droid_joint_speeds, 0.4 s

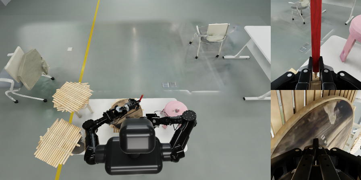R joints 77 -35 -8 118 -31 -9 -25, 286 8 286, 25 68 -69, -10 73 68, 0. L joints -54 11 -28 -82 -59 24 -6, 467 -59 310, 58 -71 -39, -79 -61 -5, 13. Camera -95 5 1431, 52 -3 -85, -2 -100 2

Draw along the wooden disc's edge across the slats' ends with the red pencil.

[0.08, 0.01, -0.09, 0.00, 0.05, -0.04, 0.07, 1.00, -0.01, 0.08, -0.12, 0.11, -0.13, 0.06, 0.00, 1.00]
